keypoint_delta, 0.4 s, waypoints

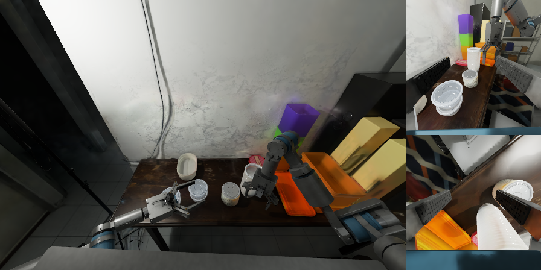R 239 673 335, 0 100 -1, -80 1 59, 91. L -25 555 332, 89 11 45, 45 1 -89, 91. Base. Camera 813, -2 60 80, 100 2 0

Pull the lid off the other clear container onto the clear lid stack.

done
